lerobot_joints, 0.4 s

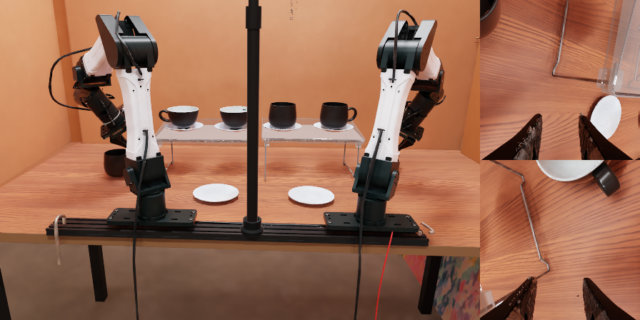R joints -35 106 78 -53 -29 -10, 352 -399 124, 41 31 -86, -29 -85 -44, 37. L joints 43 94 67 -63 35 27, 274 370 141, 39 -43 -81, 16 -84 52, 34. Camera -806 8 443, 95 5 -31, 5 -100 0
{"right_j1.pos": -34.7, "right_j2.pos": 105.8, "right_j3.pos": 77.6, "right_j4.pos": -52.6, "right_j5.pos": -29.1, "right_j6.pos": -10.4, "right_grip.pos": 38, "left_j1.pos": 42.5, "left_j2.pos": 94.3, "left_j3.pos": 67.2, "left_j4.pos": -63.4, "left_j5.pos": 35.4, "left_j6.pos": 27.3, "left_grip.pos": 36}

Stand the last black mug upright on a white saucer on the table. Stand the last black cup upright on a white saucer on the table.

{"right_j1.pos": -32.4, "right_j2.pos": 119.0, "right_j3.pos": 97.3, "right_j4.pos": -58.1, "right_j5.pos": -21.0, "right_j6.pos": -11.2, "right_grip.pos": 39, "left_j1.pos": 39.2, "left_j2.pos": 101.9, "left_j3.pos": 79.1, "left_j4.pos": -63.8, "left_j5.pos": 27.0, "left_j6.pos": 28.2, "left_grip.pos": 39}
